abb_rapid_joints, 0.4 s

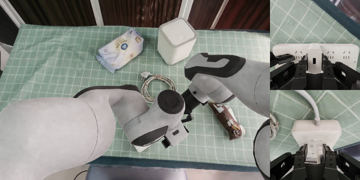R joints -20 26 16 -127 33 117 -17, 418 -152 50, -41 62 -68, -83 -55 0, 34. L joints -9 19 -34 -135 21 149 41, 360 -110 66, 0 0 -100, -56 83 0, 24. Camera 182 -33 863, 41 3 -91, 2 -100 -2
T_ROB_R: MoveAbsJ [-19.7,26.4,16.0,-127.4,32.9,116.8,-16.8], vmax, fine, tool0;
T_ROB_R: g_MoveTo 34.1;
T_ROB_L: MoveAbsJ [-9.1,19.0,-33.9,-135.0,20.8,149.5,41.5], vmax, fine, tool0;
T_ROB_L: g_MoveTo 24.3;

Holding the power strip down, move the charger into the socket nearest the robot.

T_ROB_R: MoveAbsJ [-19.5,27.4,15.8,-127.1,32.8,117.5,-17.0], vmax, fine, tool0;
T_ROB_R: g_MoveTo 34.3;
T_ROB_L: MoveAbsJ [-7.5,15.6,-36.0,-135.5,16.7,147.4,44.3], vmax, fine, tool0;
T_ROB_L: g_MoveTo 0.0;
